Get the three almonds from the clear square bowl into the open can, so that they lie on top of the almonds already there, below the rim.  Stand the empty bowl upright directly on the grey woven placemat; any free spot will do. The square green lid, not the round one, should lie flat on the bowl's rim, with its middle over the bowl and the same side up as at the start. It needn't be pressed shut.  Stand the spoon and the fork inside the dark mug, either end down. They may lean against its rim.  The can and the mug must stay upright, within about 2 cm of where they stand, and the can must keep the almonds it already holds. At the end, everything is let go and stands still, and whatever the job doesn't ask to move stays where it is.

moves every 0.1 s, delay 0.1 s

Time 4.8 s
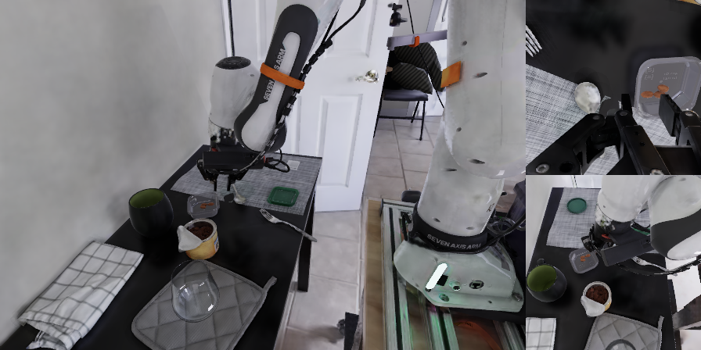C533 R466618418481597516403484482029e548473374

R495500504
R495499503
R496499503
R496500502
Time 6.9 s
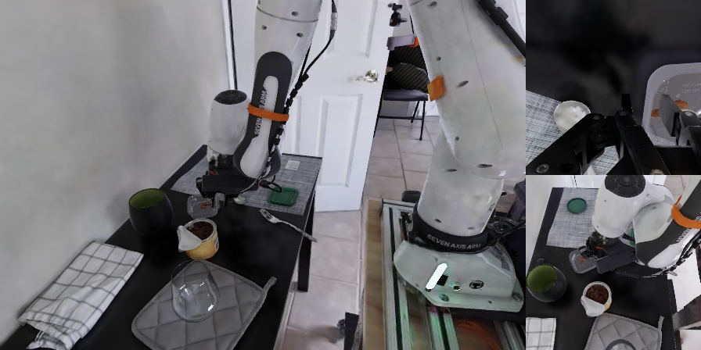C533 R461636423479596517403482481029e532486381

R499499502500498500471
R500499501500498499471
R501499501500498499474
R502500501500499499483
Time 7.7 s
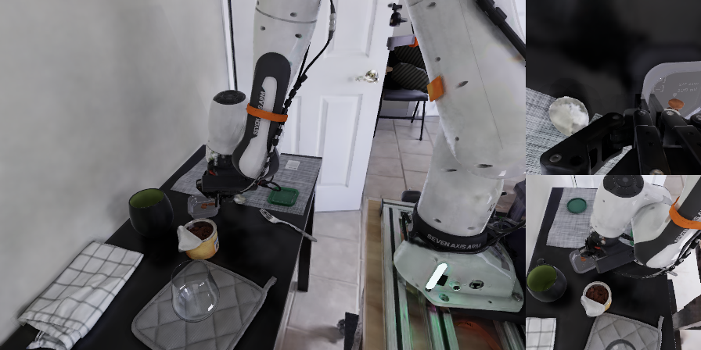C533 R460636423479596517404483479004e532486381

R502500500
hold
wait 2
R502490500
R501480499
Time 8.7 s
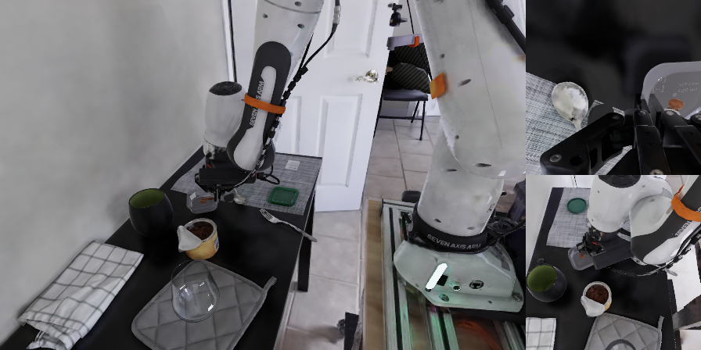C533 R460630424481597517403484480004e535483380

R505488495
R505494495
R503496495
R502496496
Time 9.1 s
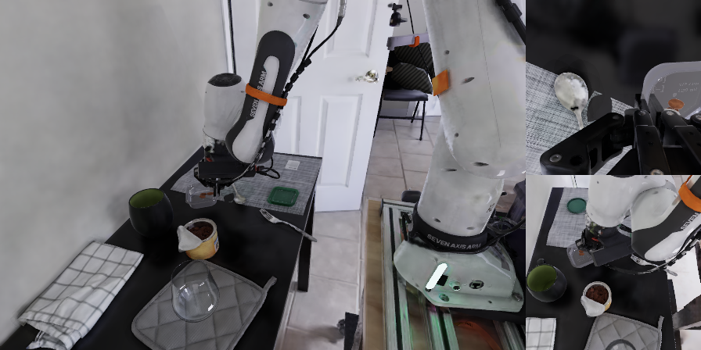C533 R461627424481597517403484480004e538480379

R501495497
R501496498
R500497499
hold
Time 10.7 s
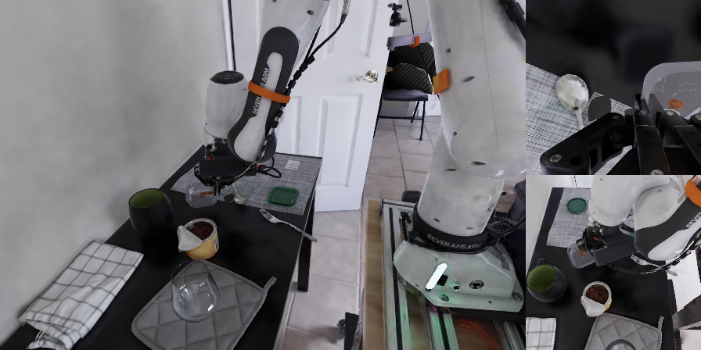C533 R461626423480596517404483479004e540479379

R504470482488505490497
R505455475483507485497
R505441473482508483497
R506442470481508482497
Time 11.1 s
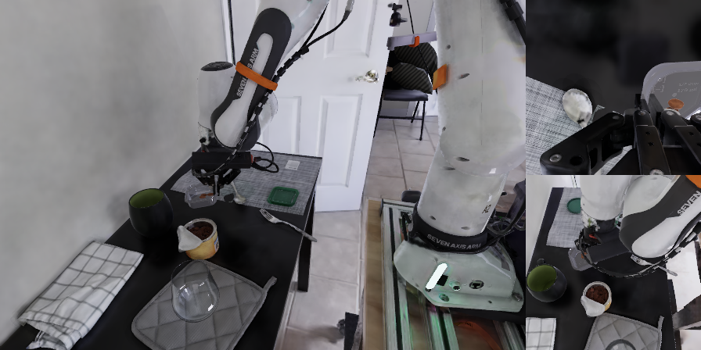C533 R462619417491599503401491488004e545476378

R507449468481508481497
R508462468480508481497
R507473469480508481497
R506484471479509481497
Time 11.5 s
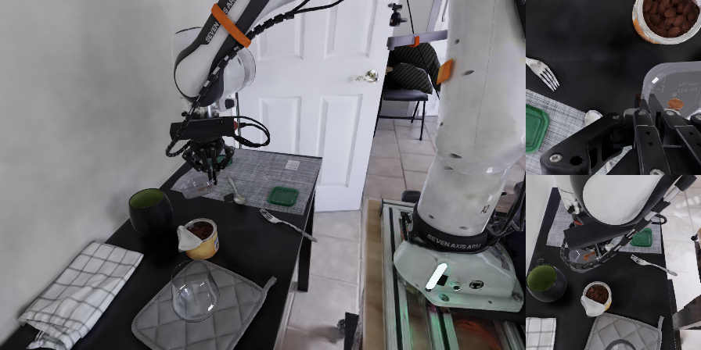C533 R464607408505599487400505495004e549473376

R504492471479510480497
R502497472479511480497
R501500472480511479497
R500499472480511479497
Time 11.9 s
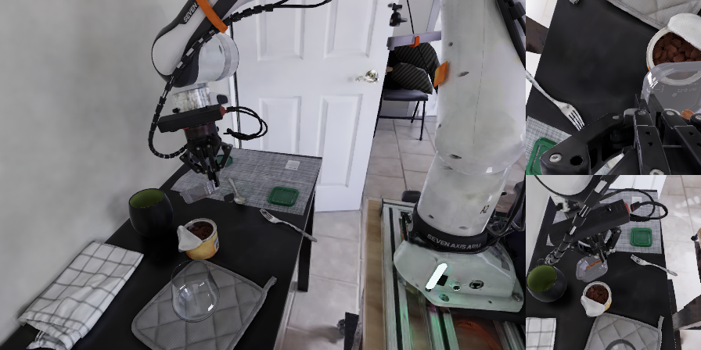C533 R467604397521590463403523500003e544477379

R500497472480511478497
R500495472480511478497
R500493473480511478497
R500492475481511479497
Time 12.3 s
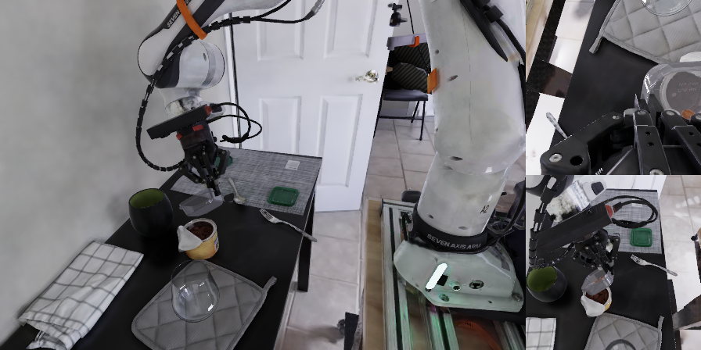C533 R468603389531578445408538501003e538483385

R499492479484510480497
R499492483486508483497
R499492490491505487497
R499492492493504488497
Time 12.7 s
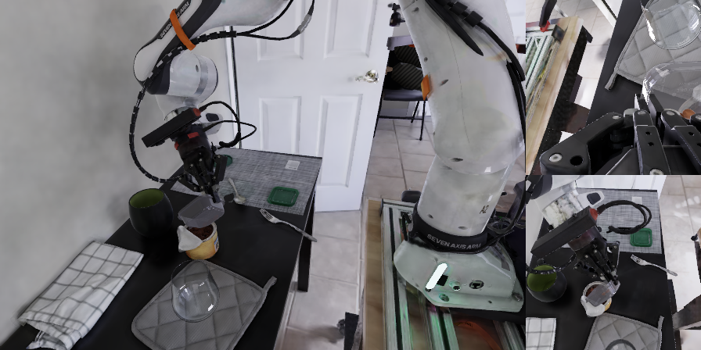C533 R468603381536562430414551501003e533490390

R500491493494504488497
R500490492494504488497
R501491492494504489497
R501492493494504489497
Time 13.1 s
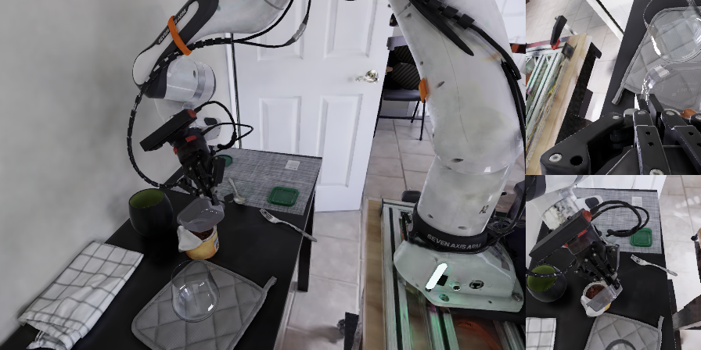C533 R468602378538555425417556499003e531493392

R502492493494504489497
R501493496496503490497
R501493499498502492497
R501494501499501493497
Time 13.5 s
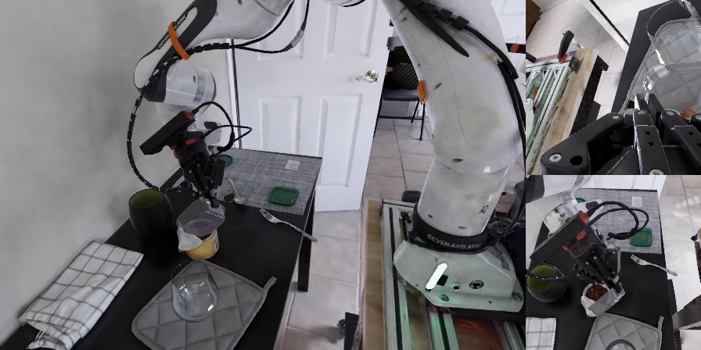C533 R469601376538548421420560498003e530495393

R501493502500501493497
R501493502500501494497
R501493502500501494497
R500495502501501495497
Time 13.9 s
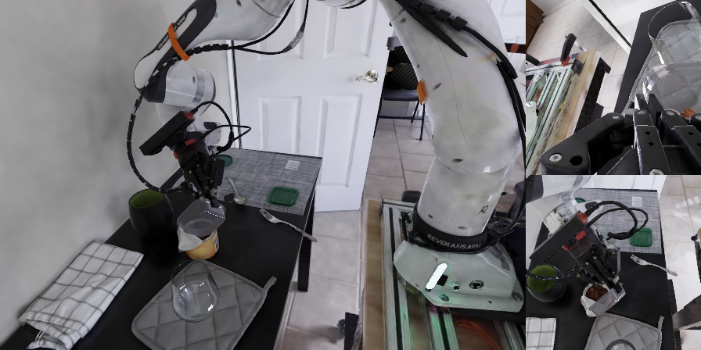C533 R469600376539547421422562498003e529496394

R500497502501500496497
hold
hold
R501502501
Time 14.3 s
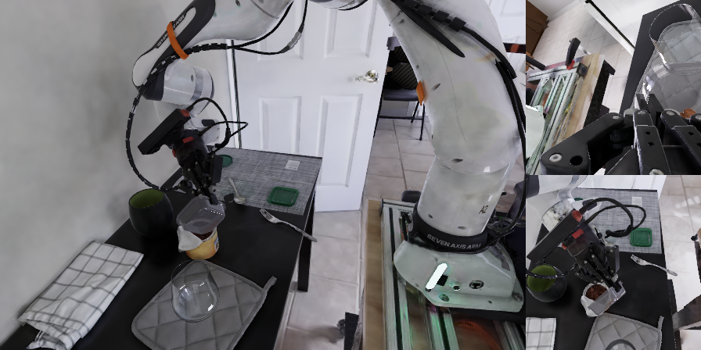C533 R468599376540545420424565499003e529497394

R502502501
R502501501
R502501501
R502501501
hold
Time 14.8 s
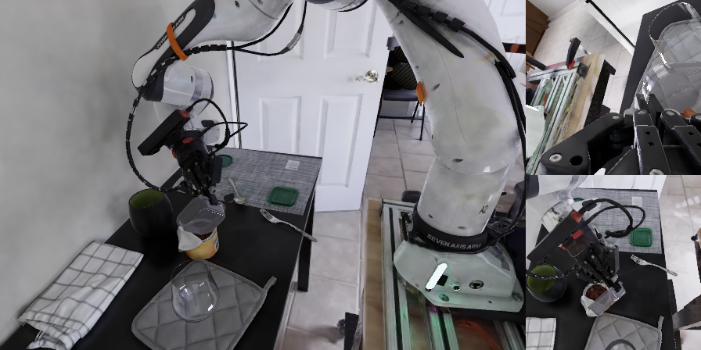C533 R468600376540545420424565499003e529497394

hold
hold
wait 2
R499500502496500499497
R498500504492500497497
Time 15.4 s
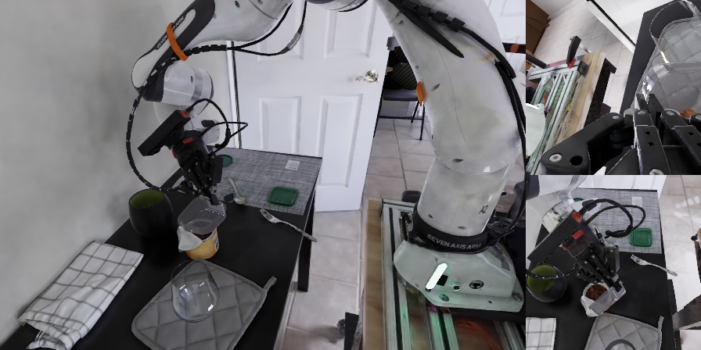C533 R469600376541545421424565499003e528498395

R496501507489500495497
R494503509486501495497
R492505511485502494497
R491505511484503494497
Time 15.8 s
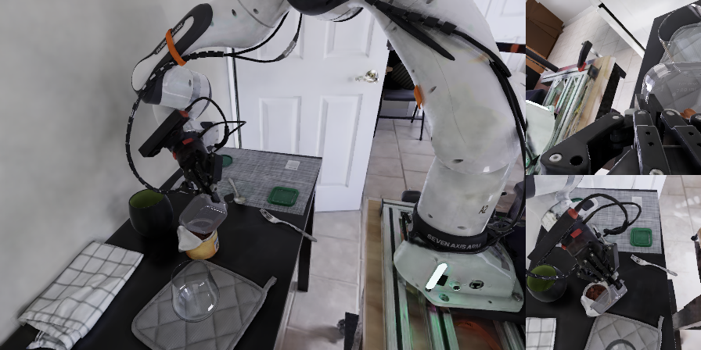C533 R469599377544537418427568492003e526503397

R489504510484503494497
R487502509484503494497
R486500508484503493497
R485500508484503493497
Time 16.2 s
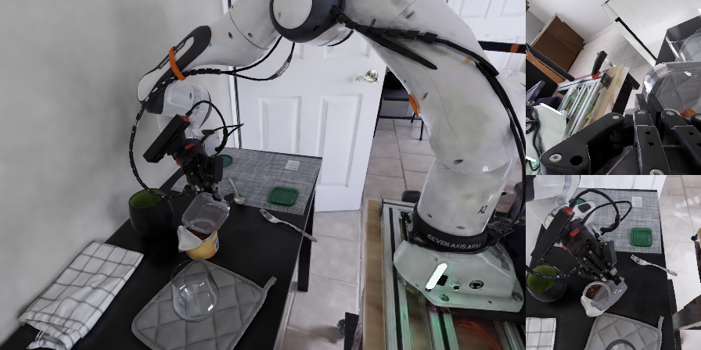C533 R469600381547522414432571481003e523516403

R485500508484503493497
R485500508484504493497
R485501509484504494497
R486501510484504494497
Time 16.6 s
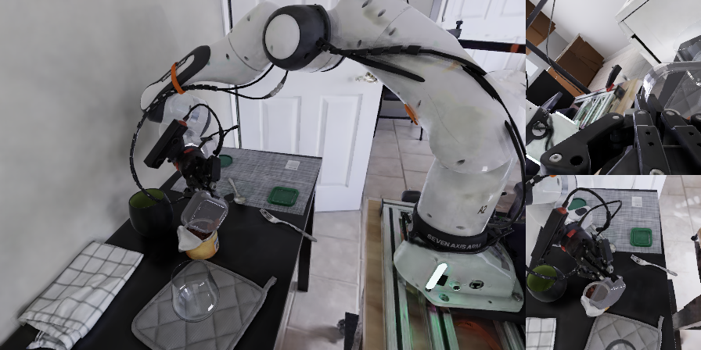C533 R468600382547509412437573473003e520527406

R486501510484504494497
R486501510484503494497
R487502508488503495497
R489503506492503497497
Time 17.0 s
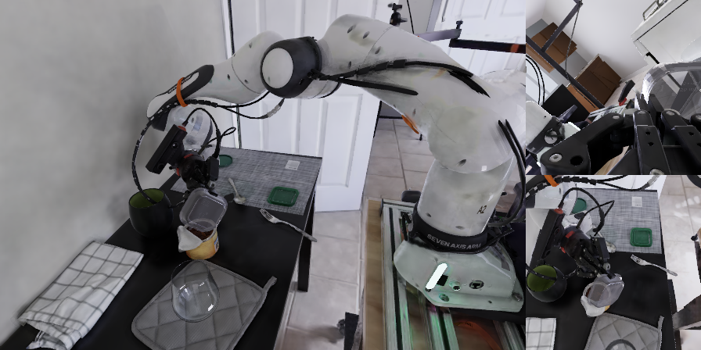C533 R467600385547492412442572462003e519542408

R490502504496503499497
R491499502497503500497
R491496501498503500497
R492496501498503500497
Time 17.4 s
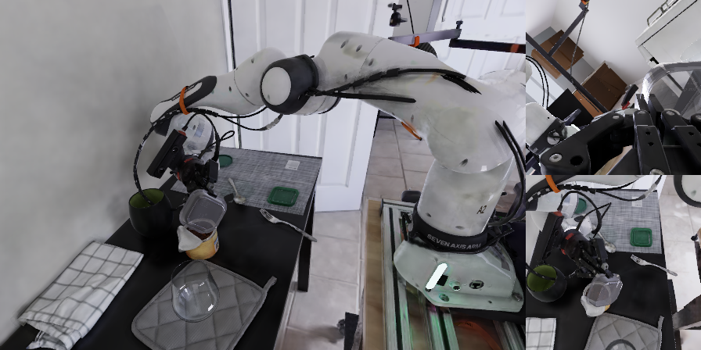C533 R466601385546489412442572461003e519549408

R495498500
R498500500
hold
hold
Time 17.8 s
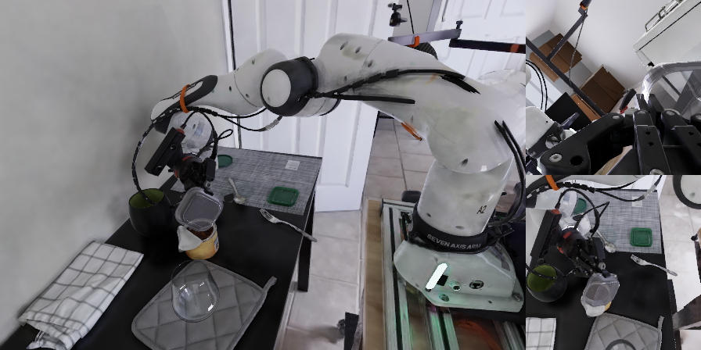C533 R464600386544488411441571461003e519550408

hold
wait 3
R501493501509501502497
R502486503517502503497
R507489512525504505497
